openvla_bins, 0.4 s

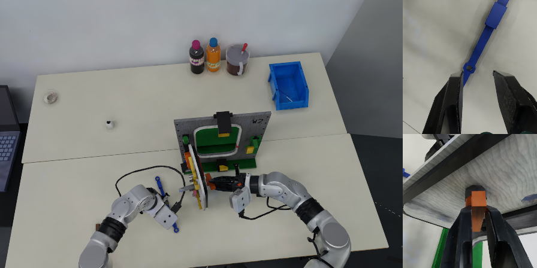R 34 141 855, -94 3 34, -19 -87 -45, 11. L -123 231 964, 23 35 91, -66 74 -11, 28. Camera 1017, -2 -44 -90

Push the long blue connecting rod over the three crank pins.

128 128 128 128 128 128 0 128 120 129 142 114 168 84
